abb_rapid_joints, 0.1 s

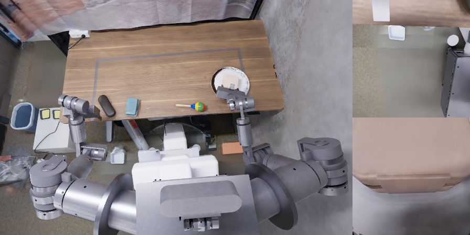R joints 113 -92 -86 -95 -33 78 25, 565 -341 51, 66 -25 -71, -34 -94 0, 96. L joints 56 73 -87 -107 -13 141 -20, 415 534 94, 2 0 -100, 0 -100 0, 96. Camera 24 37 1221, 30 -1 -95, -8 -100 -1
T_ROB_R: MoveAbsJ [113.0,-92.2,-86.2,-94.6,-32.5,78.3,25.5], vmax, fine, tool0;
T_ROB_R: g_MoveTo 96.0;
T_ROB_L: MoveAbsJ [56.2,73.2,-87.0,-107.1,-13.2,141.1,-20.5], vmax, fine, tool0;
T_ROB_L: g_MoveTo 95.9;

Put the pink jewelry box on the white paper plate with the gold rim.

T_ROB_R: MoveAbsJ [112.1,-93.3,-87.1,-97.5,-33.6,80.3,25.0], vmax, fine, tool0;
